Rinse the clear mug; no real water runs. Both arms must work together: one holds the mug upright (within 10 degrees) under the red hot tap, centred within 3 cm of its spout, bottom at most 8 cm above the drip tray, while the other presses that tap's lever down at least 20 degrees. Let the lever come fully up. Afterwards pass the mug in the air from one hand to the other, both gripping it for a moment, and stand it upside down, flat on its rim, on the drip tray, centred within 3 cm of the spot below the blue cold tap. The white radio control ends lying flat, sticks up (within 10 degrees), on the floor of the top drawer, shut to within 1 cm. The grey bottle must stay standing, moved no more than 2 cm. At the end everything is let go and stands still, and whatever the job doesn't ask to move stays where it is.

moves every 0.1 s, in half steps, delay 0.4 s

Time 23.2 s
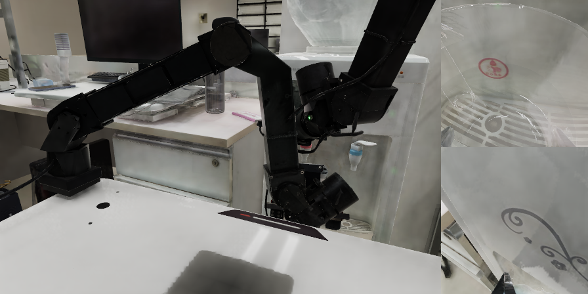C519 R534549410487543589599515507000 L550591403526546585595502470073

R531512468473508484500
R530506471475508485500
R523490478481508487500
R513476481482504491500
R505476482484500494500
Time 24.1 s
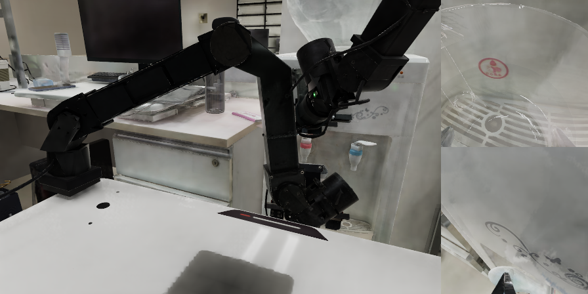C519 R539543406494556583600508501000 L550591403526546585595502470073

R523482465498496514500 L508478474493520499490
R530482451497498517500 L502478471491522500490
R538472445498498519500 L502476466491526500490
R523480463498498514500 L507480472495520498490
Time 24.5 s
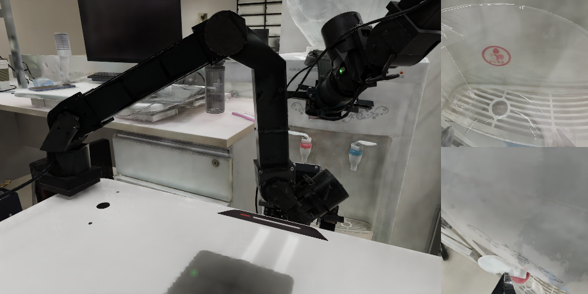C519 R545535400492556582599515500000 L548590400532550580592504461073

R512490455496496520540 L503474488496522502490
R511490438497496528540 L496464495499526507490
R510488436498498529540 L497460499499528507490
R496494438498496534540 L493454499502532508490
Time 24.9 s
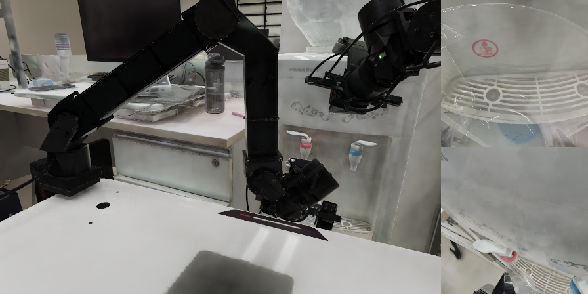C519 R553530392486555582597526499000 L546588394542556572585503448073

R486500436496496539540 L487450495502540510490
R474502439494494545529 L489448490506544508490
R466502445493494547513 L492450488508546507490
R458504453492492545500 L500456485509548505490
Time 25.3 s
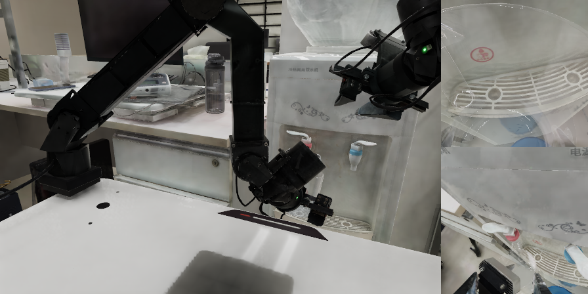C519 R555527380476551582591542500059 L543582394548560564575509435073

R457506458491492546500 L507460486510548502490
R457502460491492546500 L515462484513548500490
R457500458490490544500 L524458480516550497490
R457502458487490543500 L535450475517552490490
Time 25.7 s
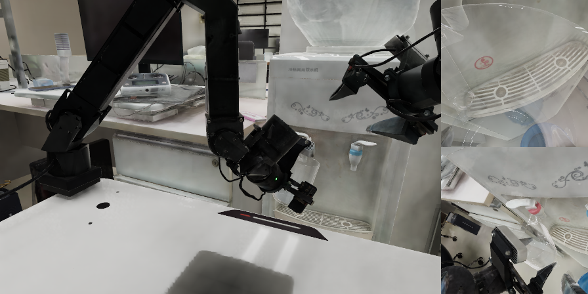C519 R552527370463546581578563500087 L539575393557563553558515420073

R457504458487488543500 L546444470517556485490
R473500475491492528500 L545438477520550482490
R487494491497496512500 L528454485523544487490
R495492498 L521462484524544489490
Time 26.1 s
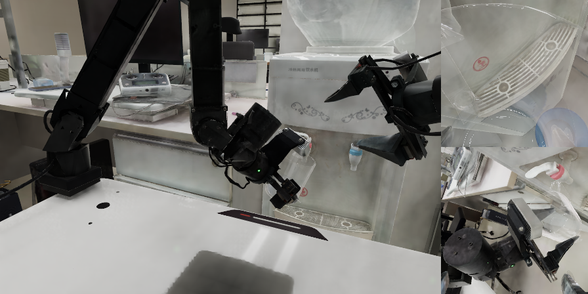C519 R545528362449539576558582497087 L536573393563565542535525410073

R496496500 L522458481525546486490
L524454480526544484490
L523452478527544483490
R498496501 L523452478527542483490
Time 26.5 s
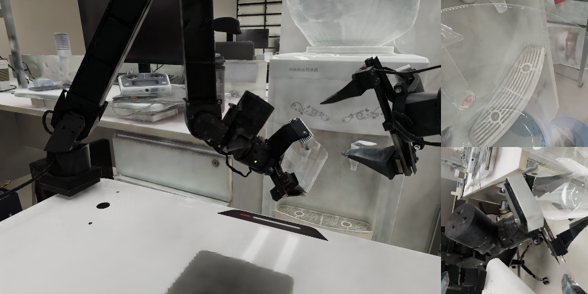C519 R541529358441534573545589494087 L540566390576558529509535407073

R498496501 L521452479529542482490
L519454480531542481490
L518452481530540479490
L515452480532540479490
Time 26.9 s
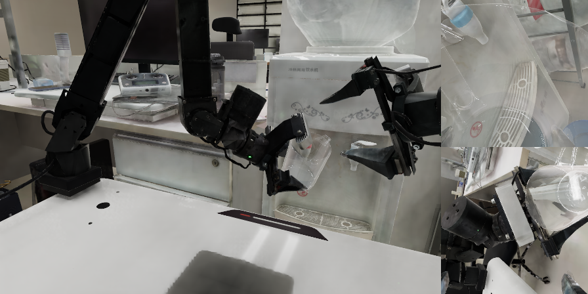C519 R541529358441534573545589494087 L543561388585550516487550414073

L515452480531538477490
L512452479533538476490
L512452479533538476490
L508454479535536475490
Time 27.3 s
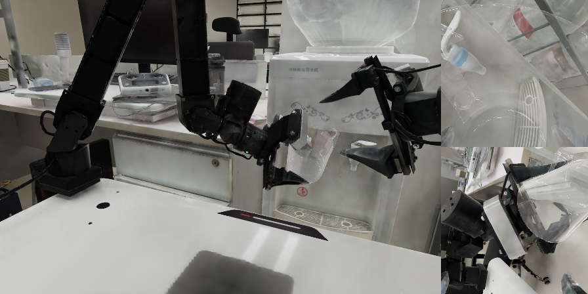C519 R541529358440534573545589495087 L544556387590543507475564427073

L508452479535536475490
L503452479536534472490
L502454479536534472490
L499456478536534472490
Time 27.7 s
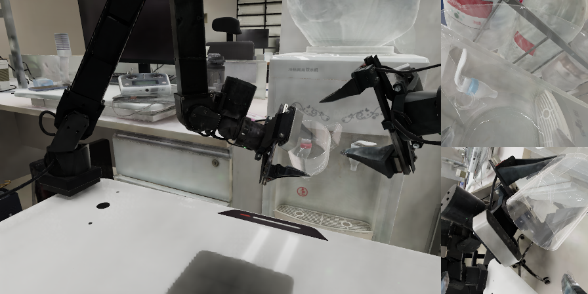C519 R541529358440534573545589495087 L545552385594535496469579447073

L496460478537534474490
L494460478536532472490
L494458478536530472490
L493458479537530470490
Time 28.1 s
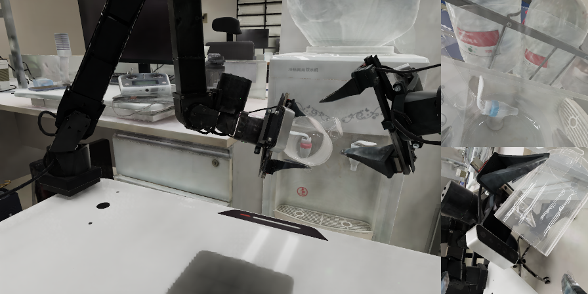C519 R541529358440534573545589495087 L545546384596524484472592473073

L491462480538530472490
L488462479537530470490
L486466480538528472490
L484468481535526471490
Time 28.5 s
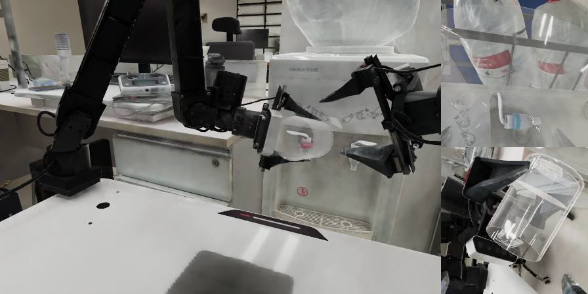C519 R541529358440534573545589495087 L544542382595518476480598493073

L484472481530524475490
L487474482525520477490
L486480484524520480490
L486478484525520477490
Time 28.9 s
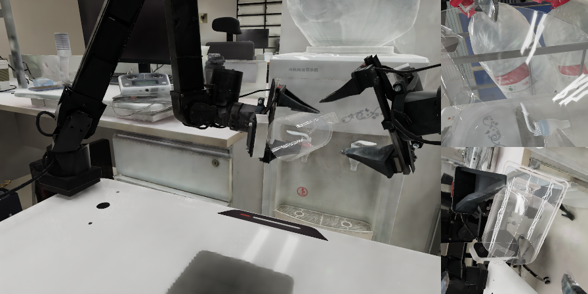C519 R541529358440534573545589495087 L542537381593510464497598519073

L485478483525520477490
L489484485517514484490
L492490488509510491490
L495494489505508496490
